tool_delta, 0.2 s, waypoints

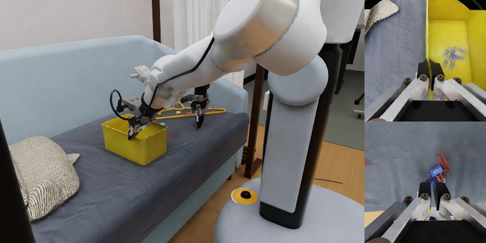R 72 468 1031, 0 100 0, 67 0 74, 6. L -168 396 778, -47 81 35, 60 0 80, 3. Camera 484, 0 40 92, 100 0 0

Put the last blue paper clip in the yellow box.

R502499481500500501494 L500499500501499500497
